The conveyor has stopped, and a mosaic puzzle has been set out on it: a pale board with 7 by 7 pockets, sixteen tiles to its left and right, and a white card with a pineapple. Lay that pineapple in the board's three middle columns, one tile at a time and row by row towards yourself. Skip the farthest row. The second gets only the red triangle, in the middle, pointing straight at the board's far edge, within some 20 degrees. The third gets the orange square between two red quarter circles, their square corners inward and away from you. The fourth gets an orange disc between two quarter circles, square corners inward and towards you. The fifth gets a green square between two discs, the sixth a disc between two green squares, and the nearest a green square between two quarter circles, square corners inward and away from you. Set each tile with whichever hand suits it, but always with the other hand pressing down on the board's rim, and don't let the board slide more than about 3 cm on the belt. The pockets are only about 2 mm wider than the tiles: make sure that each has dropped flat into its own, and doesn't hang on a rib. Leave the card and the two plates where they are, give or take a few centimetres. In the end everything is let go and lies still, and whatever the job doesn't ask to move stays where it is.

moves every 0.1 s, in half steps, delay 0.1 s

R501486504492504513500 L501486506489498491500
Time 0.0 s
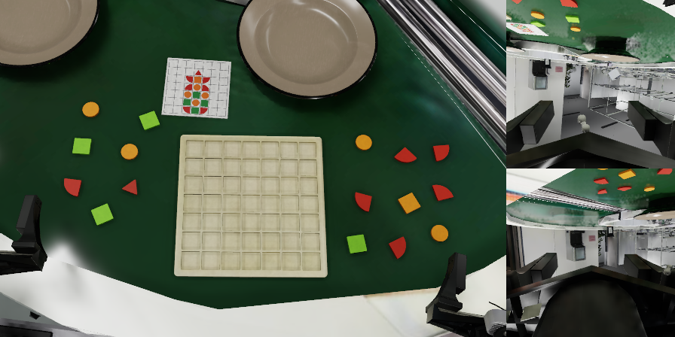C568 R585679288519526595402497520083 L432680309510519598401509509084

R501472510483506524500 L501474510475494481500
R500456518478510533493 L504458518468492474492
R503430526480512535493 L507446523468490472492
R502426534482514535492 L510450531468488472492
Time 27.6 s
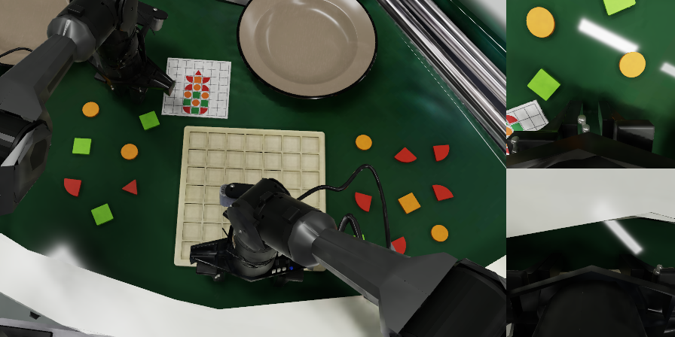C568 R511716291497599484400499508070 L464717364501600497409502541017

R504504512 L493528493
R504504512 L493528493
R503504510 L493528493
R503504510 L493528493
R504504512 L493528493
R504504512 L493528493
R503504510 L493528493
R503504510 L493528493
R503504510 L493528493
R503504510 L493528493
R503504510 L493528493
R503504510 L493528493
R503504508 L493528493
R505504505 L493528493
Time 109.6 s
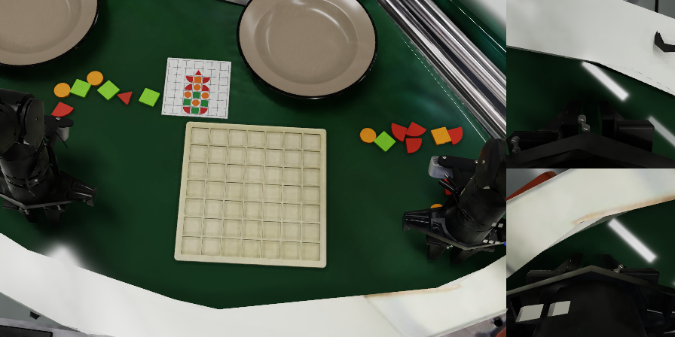C568 R582711298495596474401499513018 L439711309497597476401500514017

R497530496 L500528470
R498530500 L502530482
R499528504494500501500 L503528490
R500522518 L503524494494500501500
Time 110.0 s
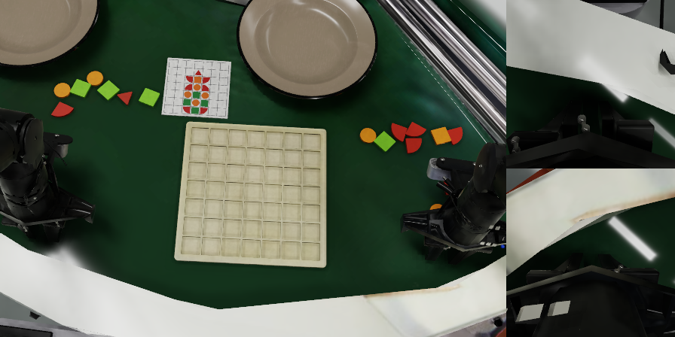C568 R582714298495597474401499513018 L438714306497597476401500514017

R503516536 L503520494490500501500
R504510546 L505514507492500501500
R504508544 L507510525494500499500
R504506542498500500500 L509506537
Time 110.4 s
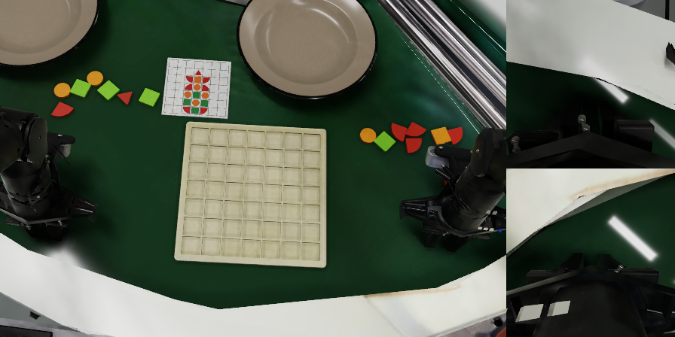C568 R582715304495596474401499514018 L439716308497597475401500514017

R504506542 L509506537494500501500
R504506544 L507506537494500501500
R504504544 L505506536494500501500
R504506528 L505506538494500501500
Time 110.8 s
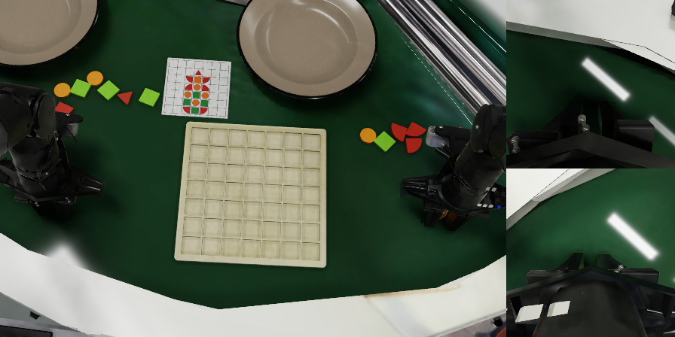C568 R583715312495596474401499514018 L441716316497597476401501514017

R502506512 L505504538494500501500
R500506502 L505504538
R500506500 L503504538
R500504500 L501504522
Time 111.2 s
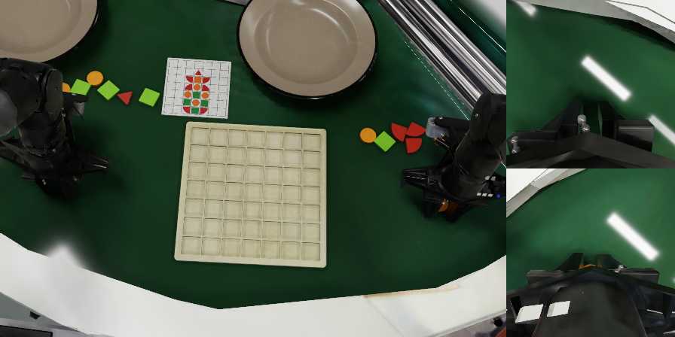C568 R584715315495596474401499514018 L442716324497597476401501514017

R498504500 L501504520
R500504500 L501504520
R500506500 L501504522
R500506500 L500504512
